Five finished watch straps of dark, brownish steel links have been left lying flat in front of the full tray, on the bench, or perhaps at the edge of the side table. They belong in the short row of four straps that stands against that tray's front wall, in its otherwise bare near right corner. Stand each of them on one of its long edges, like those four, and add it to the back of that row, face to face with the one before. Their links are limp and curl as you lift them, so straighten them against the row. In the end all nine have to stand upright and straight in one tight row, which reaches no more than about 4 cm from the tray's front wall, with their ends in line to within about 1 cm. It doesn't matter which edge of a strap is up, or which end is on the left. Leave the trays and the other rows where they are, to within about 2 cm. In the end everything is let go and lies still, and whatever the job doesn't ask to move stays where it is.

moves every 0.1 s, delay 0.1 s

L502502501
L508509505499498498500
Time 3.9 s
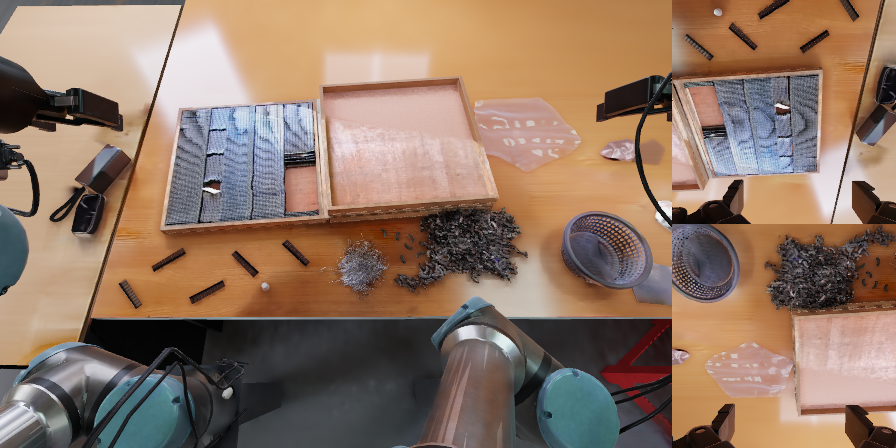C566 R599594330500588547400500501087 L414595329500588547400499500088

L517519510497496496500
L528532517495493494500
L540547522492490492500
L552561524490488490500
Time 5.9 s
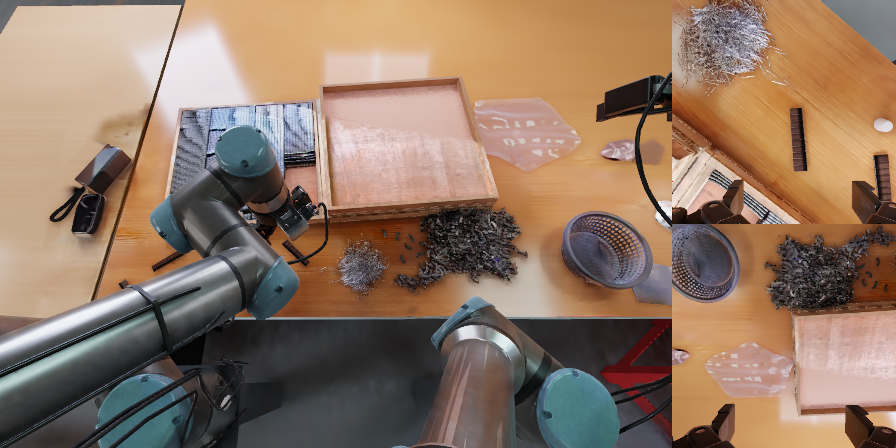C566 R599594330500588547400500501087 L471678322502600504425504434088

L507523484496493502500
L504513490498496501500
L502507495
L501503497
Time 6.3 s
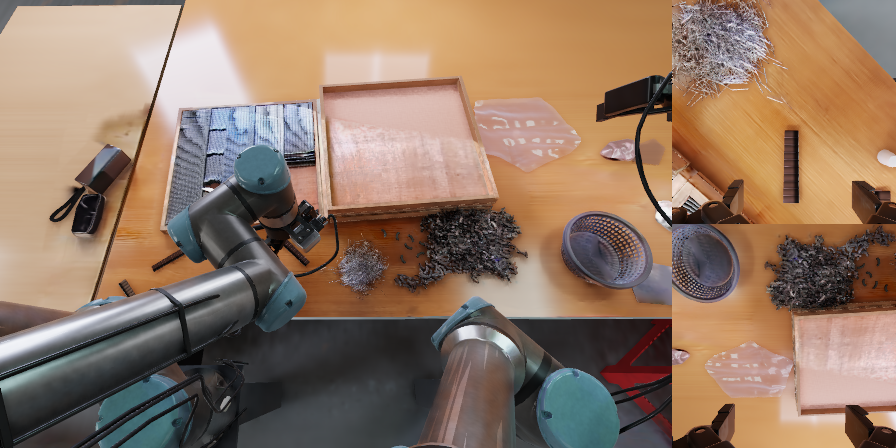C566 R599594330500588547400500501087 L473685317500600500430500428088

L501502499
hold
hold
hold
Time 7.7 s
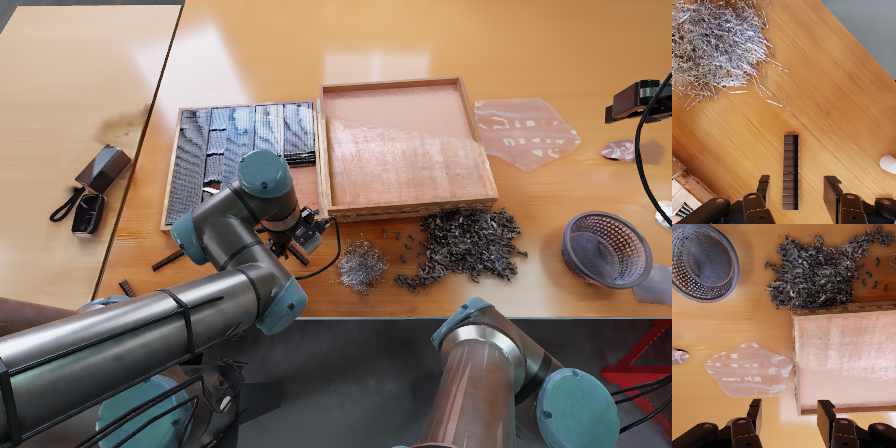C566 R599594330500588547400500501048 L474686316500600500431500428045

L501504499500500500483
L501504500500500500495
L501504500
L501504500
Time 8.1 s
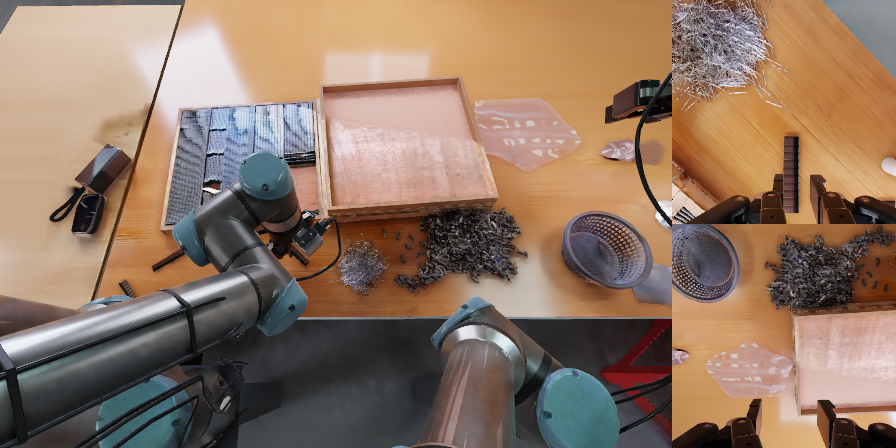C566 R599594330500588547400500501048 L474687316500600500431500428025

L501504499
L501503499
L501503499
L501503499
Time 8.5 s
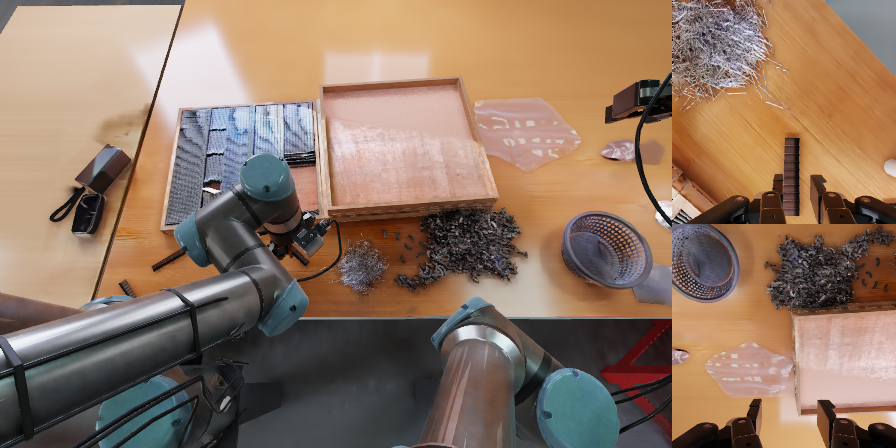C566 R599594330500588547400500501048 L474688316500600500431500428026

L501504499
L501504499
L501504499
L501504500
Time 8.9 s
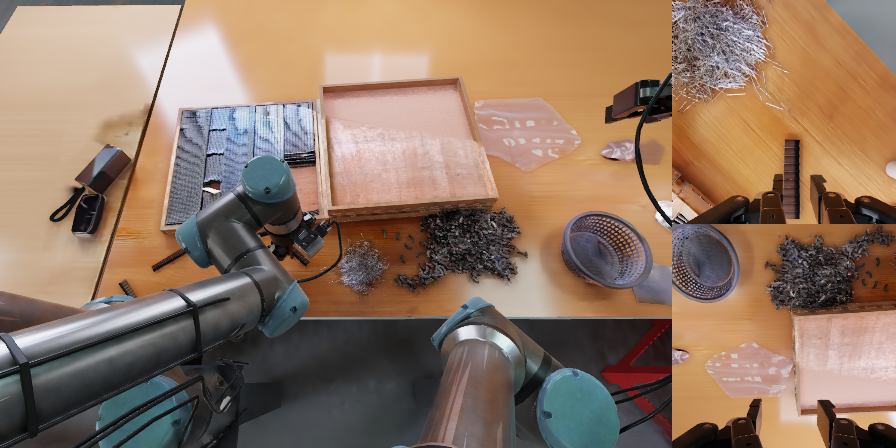C566 R599594330500588547400500501048 L474689316500600500431500428026

L501504500
L501504500
L501503499
L501503499
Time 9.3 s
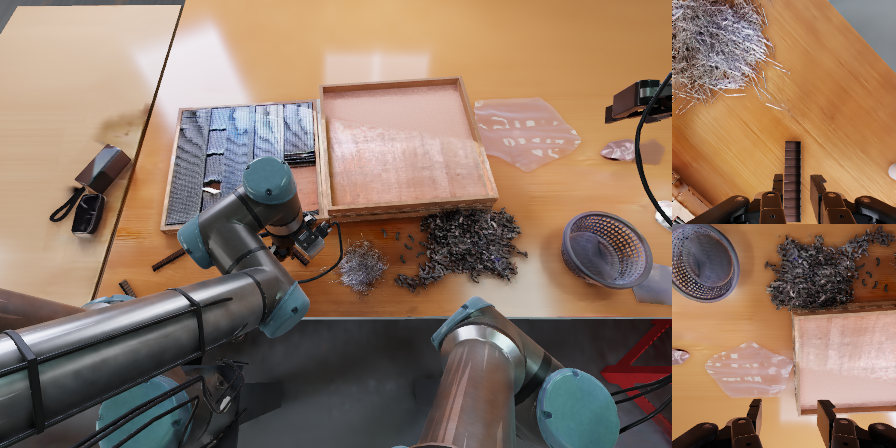C566 R599594330500588547400500501048 L475690316500600500431500428026

L501503499
L502504499
L502504499
L502504499
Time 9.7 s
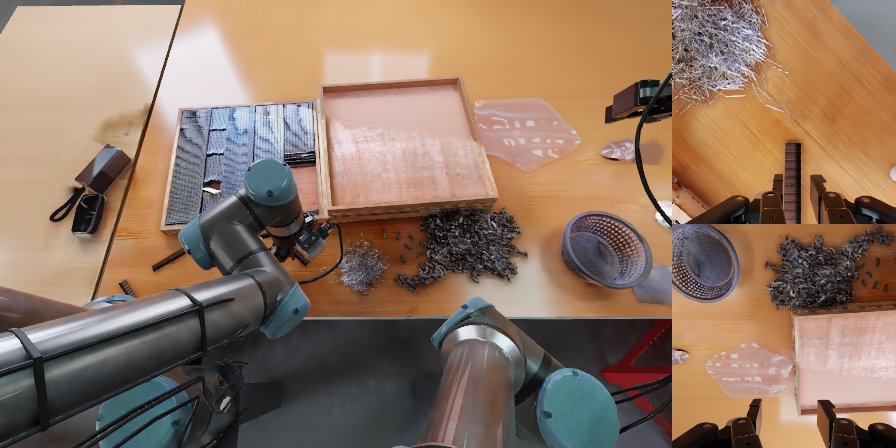C566 R599594330500588547400500501048 L475691316500600500431500428026

L501504500500501500500
L501504500
L501504500
L501504499
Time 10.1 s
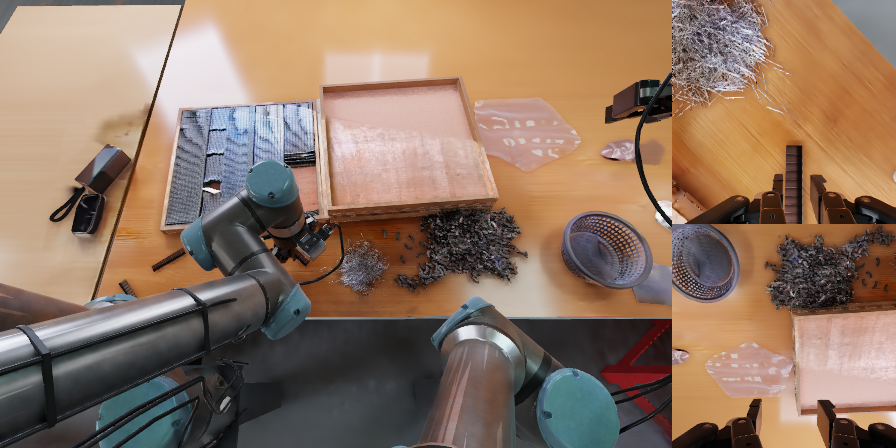C566 R599594330500588547400500501048 L475692315500600500430500428026

L501504499
L501504499
L501504499
L501504499
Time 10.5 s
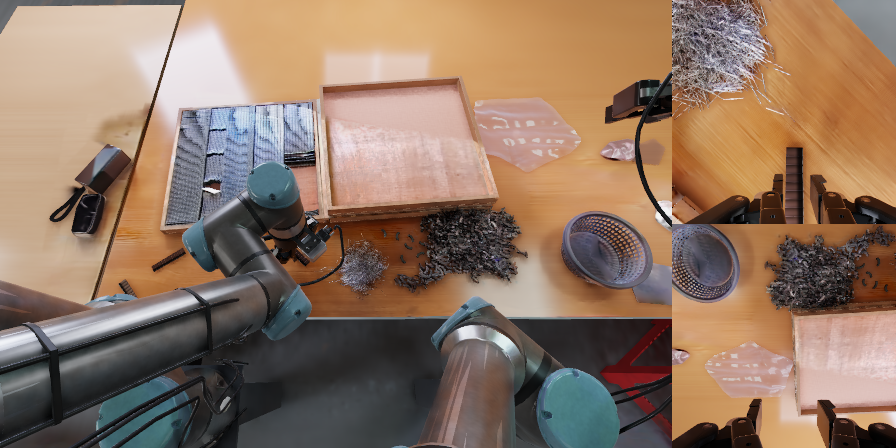C566 R599594330500588547400500501048 L476693315500600500430500429026

L501503500
L501503500
L501503500
L501504499
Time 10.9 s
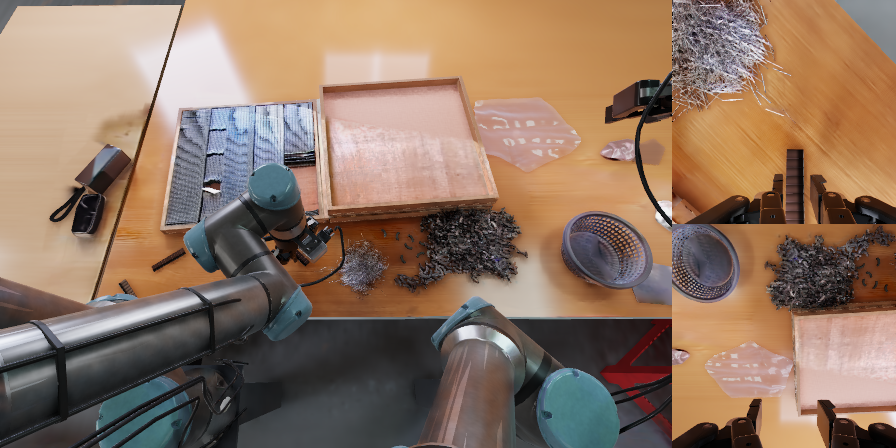C566 R599594330500588547400500501048 L476694315500600500430500429026

L501504499
L501504499
L501504499
L501504499
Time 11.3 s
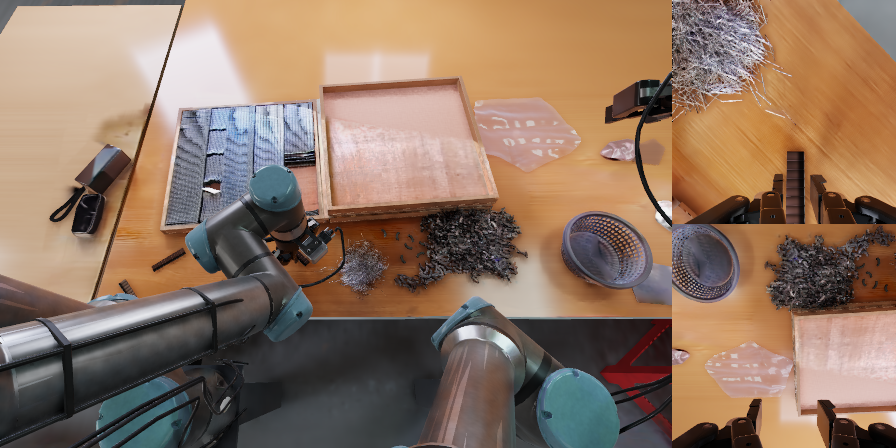C566 R599594330500588547400500501048 L476695315500600500430500429026

L501504500
L501504500
L500503500
L500503500
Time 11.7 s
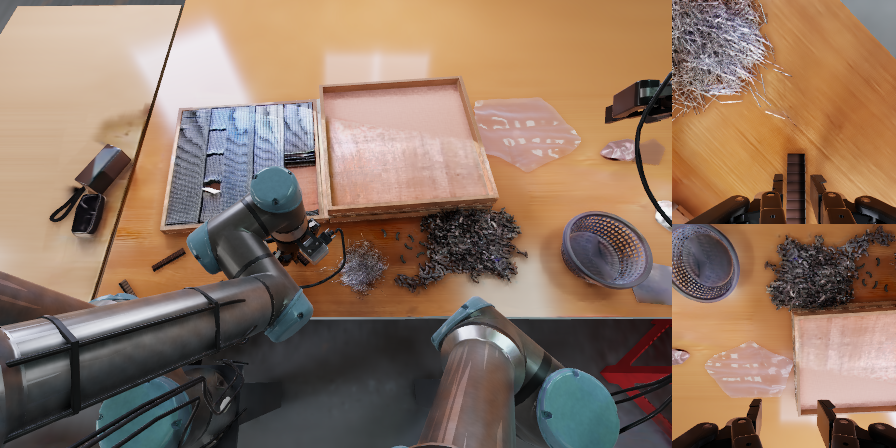C566 R599594330500588547400500501048 L476696315500600500430500429026

L500503500
L500503500
L500502500
L500502500
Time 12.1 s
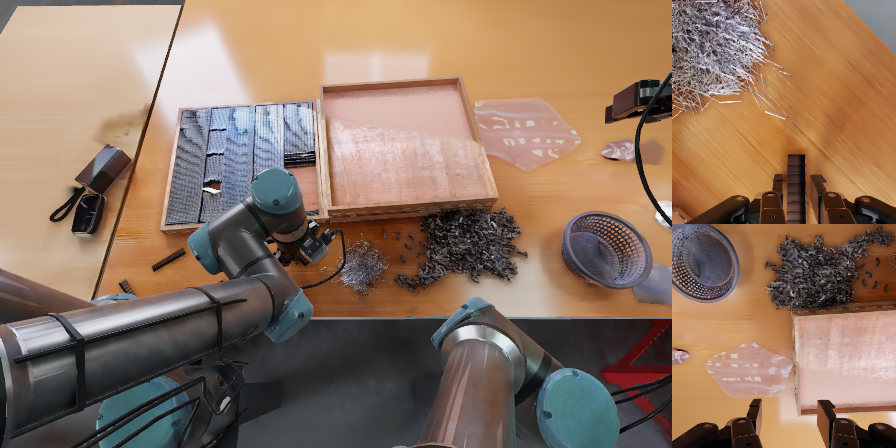C566 R599594330500588547400500501048 L476696315500600500430500429026

hold
L500502500
hold
hold
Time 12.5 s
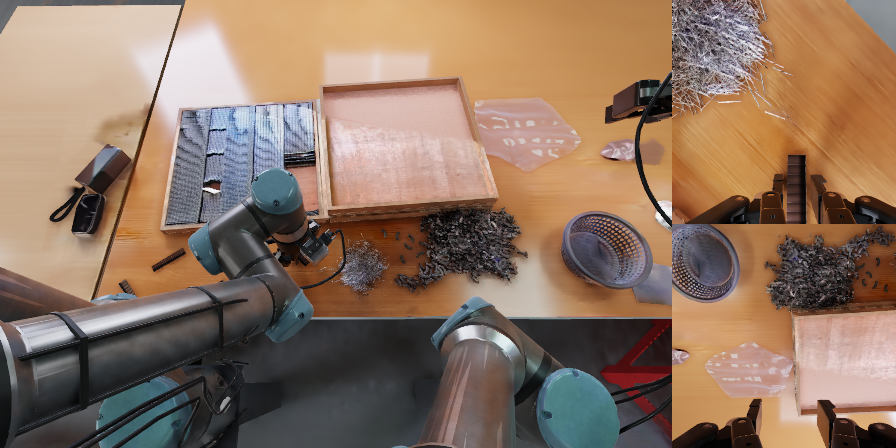C566 R599594330500588547400500501048 L476697315500600500430500429026

L500502500
hold
hold
L500502500
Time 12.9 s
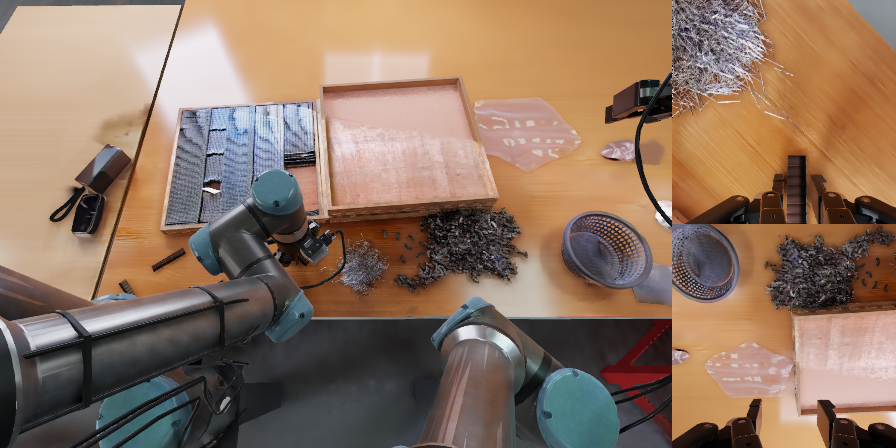C566 R599594330500588547400500501048 L476697315500600500430500429026

hold
hold
L500501500
L500500500
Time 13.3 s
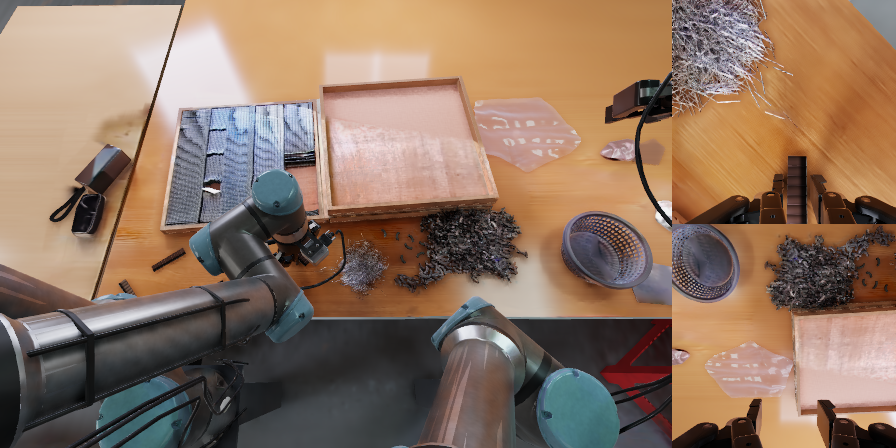C566 R599594330500588547400500501048 L476698315500600500430500429026

hold
L500499500
L500498500
L499497500
L499496500
L500496501
L500497501
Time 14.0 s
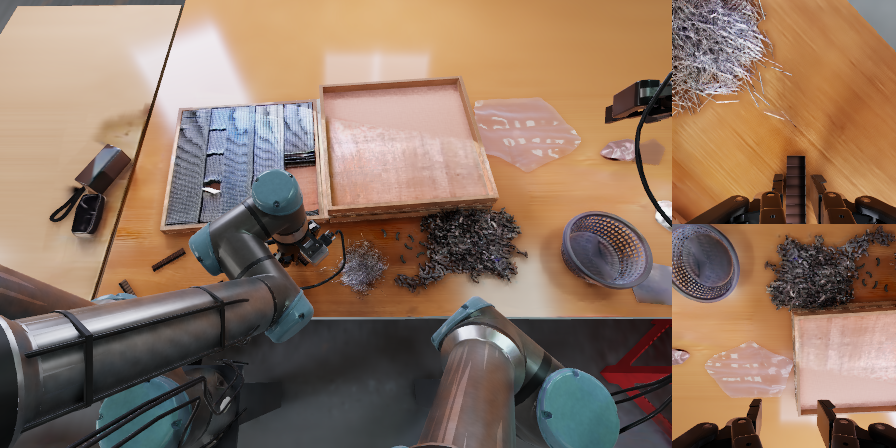C566 R599594330500588547400500501048 L476697315500600500430500429026

L501499501
L501500500
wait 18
L500500500500500500474
L500500500500500500474
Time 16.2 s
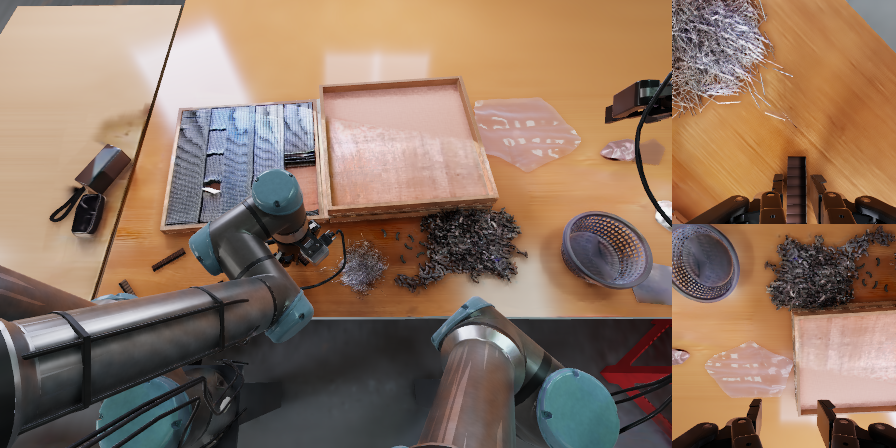C566 R599594330500588547400500501048 L477697315500600500430500429026

L500500500500500500474
L500500500
L500500500500500500483
L500500500500500500483
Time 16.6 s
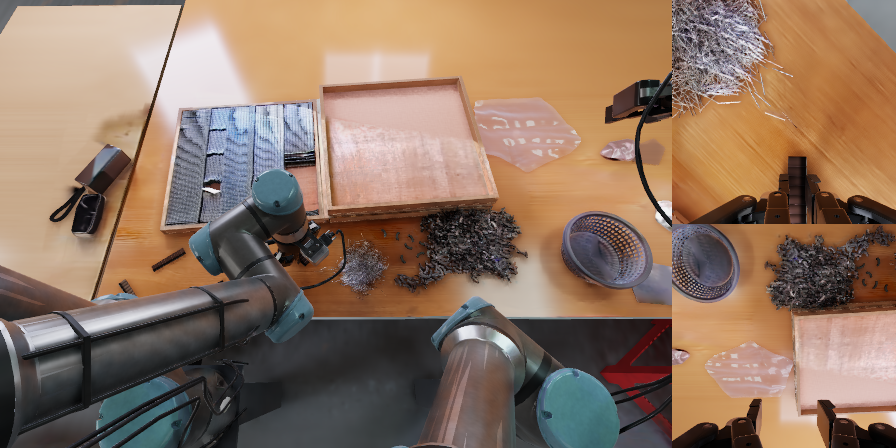C566 R599594330500588547400500501048 L477697315500600500430500429017

L500500500500500500483
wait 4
L500493500
L500485500
L500464501
L500445501
L500451501
L500462500
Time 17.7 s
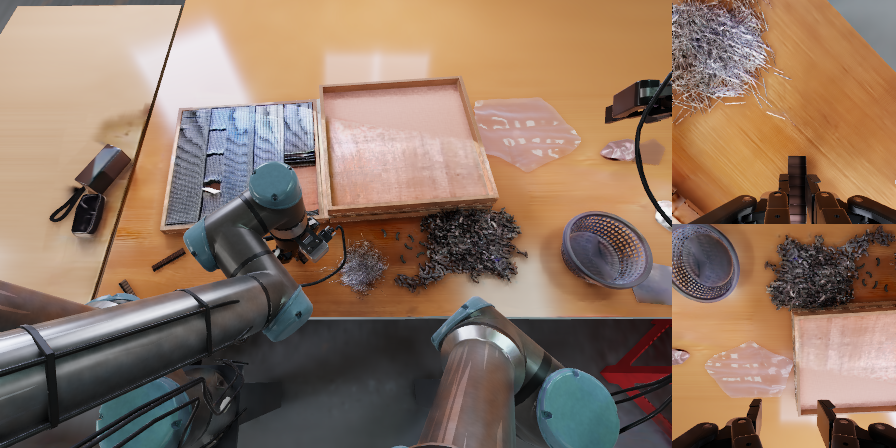C566 R599594330500588547400500501048 L477690315500600500430500429017

L500477500
L500488500
L500494500
L500497500
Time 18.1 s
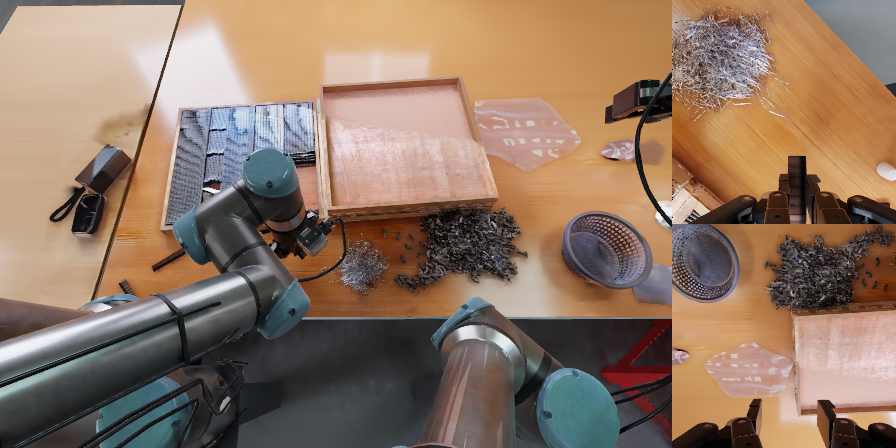C566 R599594330500588547400500501048 L476683315500600500430500429017

hold
hold
hold
hold
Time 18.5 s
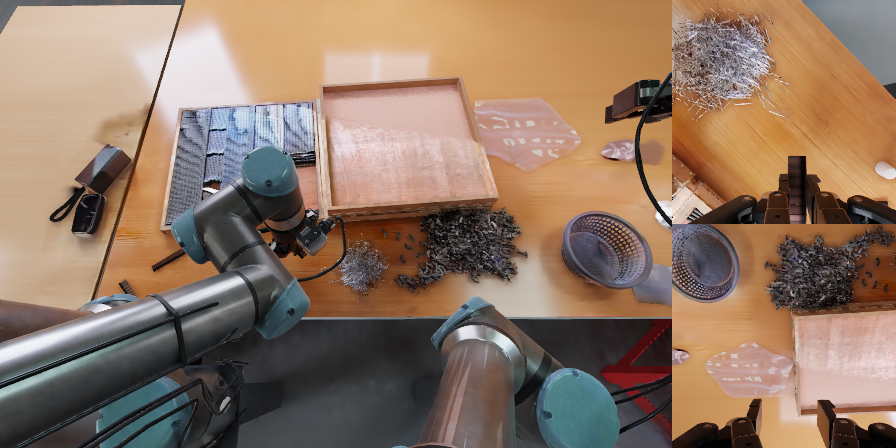C566 R599594330500588547400500501048 L476683315500600500430500429017

hold
L500501501
L500502501499502500490
L499502501498504499490
L498502501496507499490
L497501501495510498490
L496501502493512498490
L495502502492515497490
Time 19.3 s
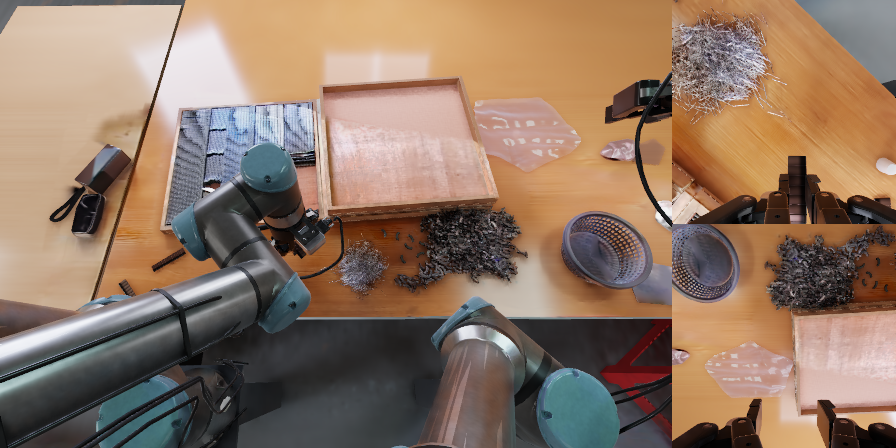C566 R599594330500588547400500501048 L476683315501600498426499432017

L494502503491517496490
L494502503490520494490
L493501504490522492490
L493501505489523490490
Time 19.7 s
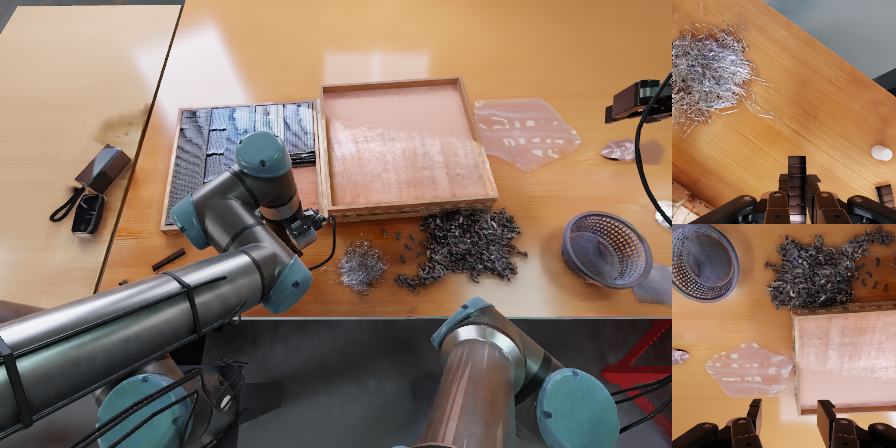C566 R599594330500588547400500501048 L475684316503599490418497443017

L493500506490524488490
L492499508490525486490
L492499509490526484490
L492498511491527483490
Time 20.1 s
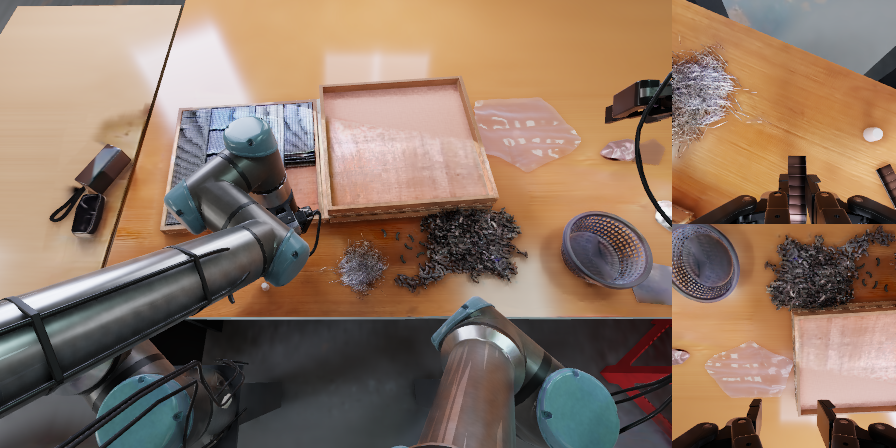C566 R599594330500588547400500501048 L473684317509598480408501461017

L492497512492527481490
L491496514494526479490
L491496516495525477490
L490495517497524475490
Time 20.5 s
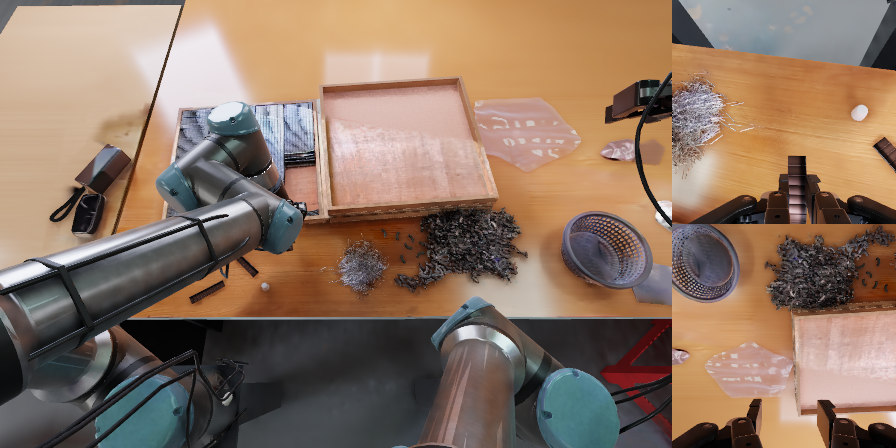C566 R599594330500588547400500501048 L471683320518594471403514482017

L489495519499524474490
L489494520501523474490
L488493521502521473490
L488493522504520474490
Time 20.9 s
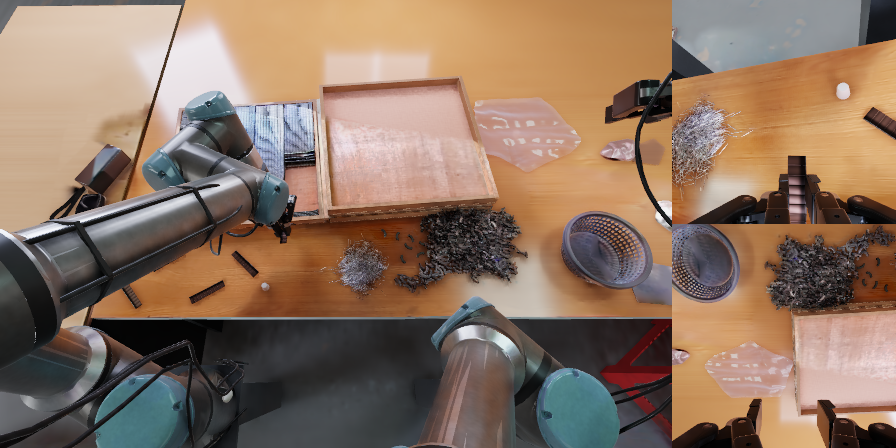C566 R599594330500588547400500501048 L469682325531588464406534502017

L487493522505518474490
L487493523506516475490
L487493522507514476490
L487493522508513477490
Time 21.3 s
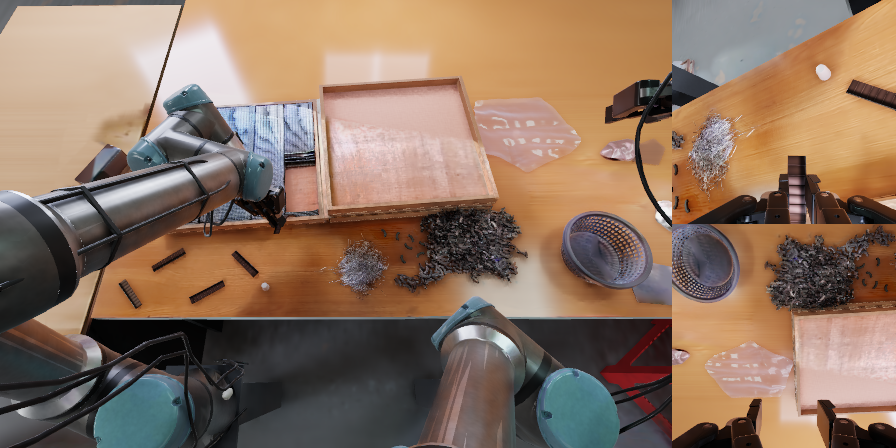C566 R599594330500588547400500501048 L466681330544581461417553517017

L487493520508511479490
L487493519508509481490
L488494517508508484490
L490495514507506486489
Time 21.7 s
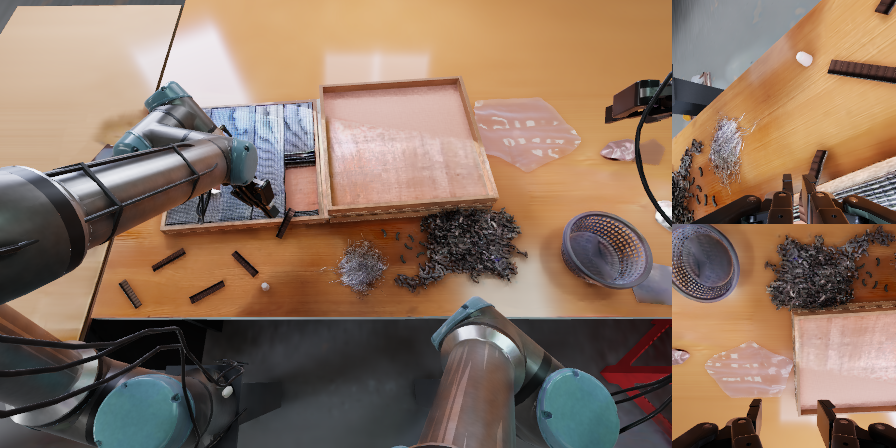C566 R599594330500588547400500501048 L463679335554575462430565529009

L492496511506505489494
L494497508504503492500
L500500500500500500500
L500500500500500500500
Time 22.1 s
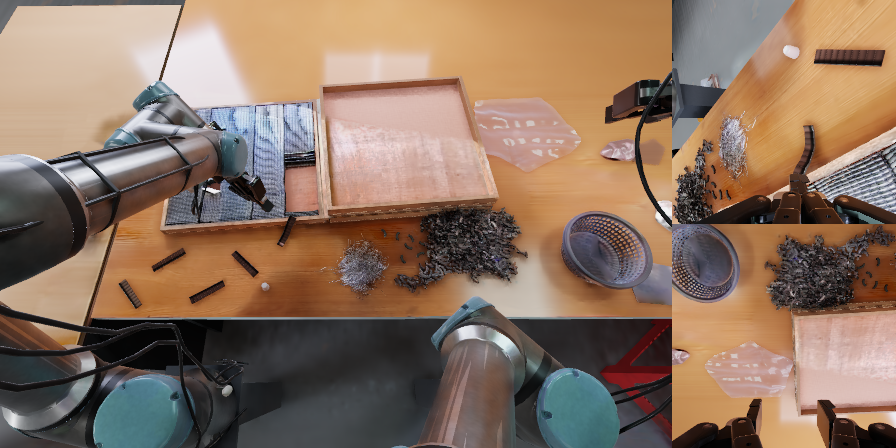C566 R599594330500588547400500501048 L461678338559571463438570535000

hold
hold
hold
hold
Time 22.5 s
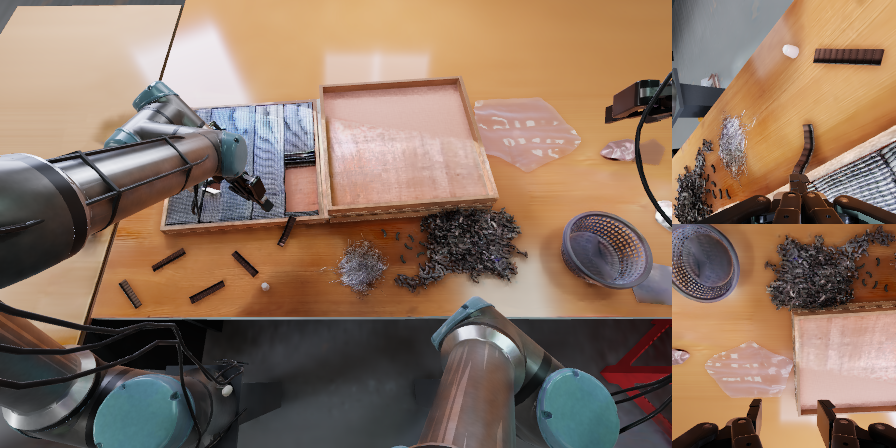C566 R599594330500588547400500501048 L461679338559572463438570535000

L503503496504499507525
L505507493507499513525
L507511490511498519525
L508513489513498522525
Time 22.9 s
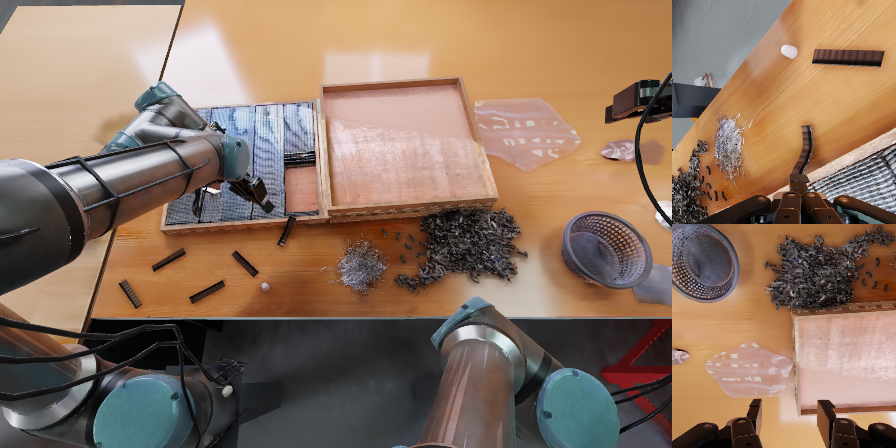C566 R599594330500588547400500501048 L461679337556575465434566537005

L507511491511498518516
L507510492511498518500
L506510492510498517500
L506509492510498516500
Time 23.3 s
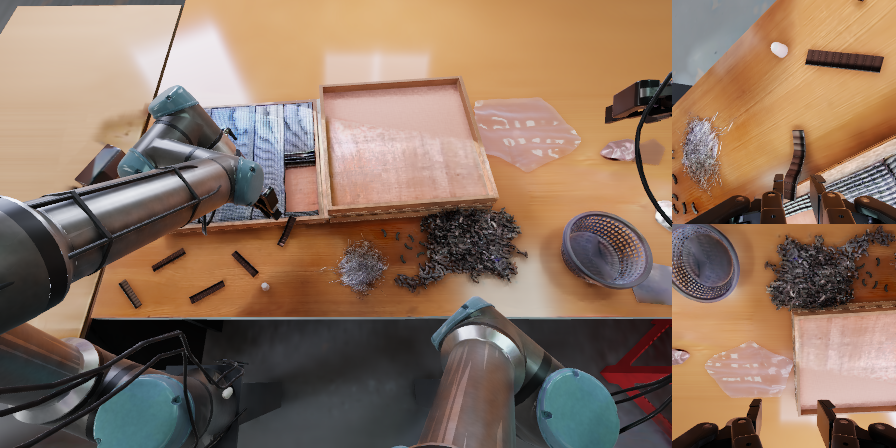C566 R599594330500588547400500501048 L463682335543586473424550541025

L506509492510498516500
L505508493509498515500
L505508493509498514500
L505507494508498513500
